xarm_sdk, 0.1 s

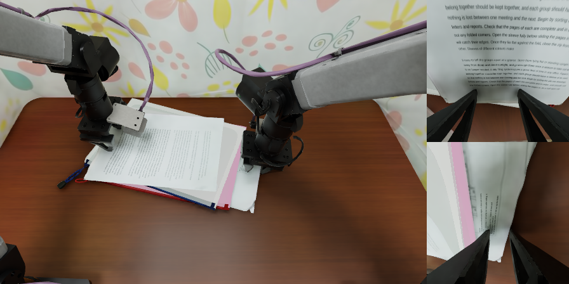R 275 -82 16, -4 14 -99, -9 -99 -13, 31. L 348 266 25, 0 1 -100, -100 6 0, 63. Camera -13 8 520, 58 2 -81, 3 -100 0
right.set_servo_cartesian([274.7, -82.0, 15.6, -172.4, 2.8, -4.6])
right.set_gripper_position(290)
left.set_servo_cartesian([347.6, 265.6, 25.3, -179.8, 0.8, -93.7])
left.set_gripper_position(600)

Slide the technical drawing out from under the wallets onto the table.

right.set_servo_cartesian([291.6, -67.4, 23.2, -166.8, -9.2, -5.2])
right.set_gripper_position(296)
left.set_servo_cartesian([343.8, 266.7, 15.3, -180.5, 0.7, -93.7])
left.set_gripper_position(597)
